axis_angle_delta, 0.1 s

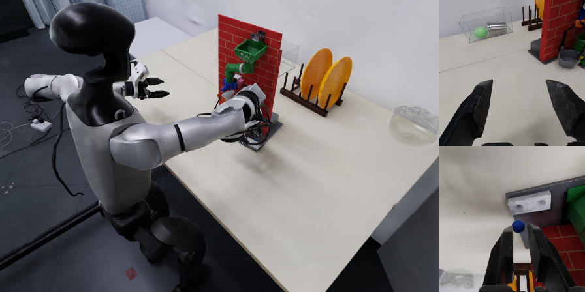R 389 -106 57, 33 -3 -94, 5 100 -2, 14. L 261 230 121, 95 -19 -26, -23 -96 -14, 60. Camera -118 -534 683, 44 54 -72, 77 -64 0

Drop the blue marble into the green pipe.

right position: 0.2 0.2 0.5; rotation: 0.66 -0.75 -0.01 0.9; gripper: 0.0
left position: 0.0 0.0 0.0; rotation: -0.45 0.80 0.39 0.1; gripper: 6.0
